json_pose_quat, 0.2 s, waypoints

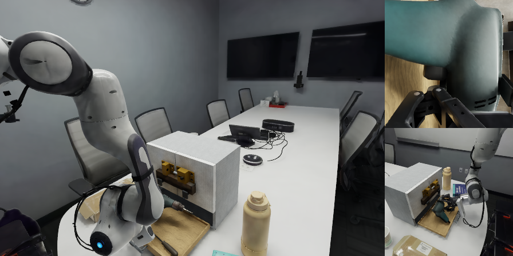R 560 -100 124, 90 25 -35, 38 -9 92, 67. Camera 64 -586 664, 81 50 -30, 51 -86 -3
{"arm": {"position": [0.560, -0.100, 0.124], "rotation": [0.300, 0.556, 0.604, 0.486], "gripper": 0.067}}

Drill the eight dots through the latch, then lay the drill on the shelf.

{"arm": {"position": [0.575, -0.102, 0.106], "rotation": [0.256, 0.601, 0.615, 0.441], "gripper": 0.027}}
